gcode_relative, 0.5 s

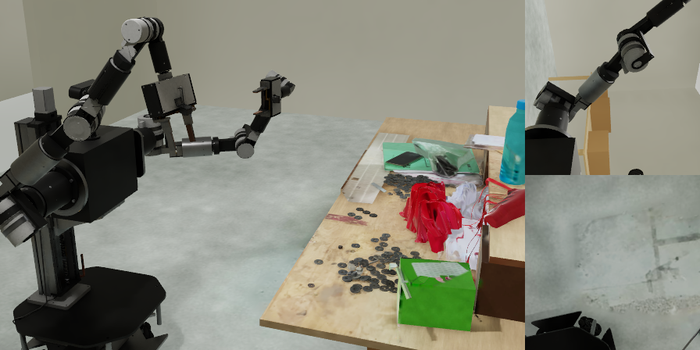R 628 -403 350, 25 -4 -97, -23 -97 -2, 74. L 606 271 300, -15 -99 2, -3 3 100, 74. Base. Head 0 8. Camera 1288 -1760 802, -29 89 -34, 95 31 0

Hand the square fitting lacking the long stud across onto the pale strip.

T1 G91 G1 X12.5 Y5.3 Z20.8 A-0.4 B0.8 C1.1 S74.0
T2 G91 G1 X3.1 Y-6.6 Z18.8 A-3.5 B2.4 C0.4 S74.0
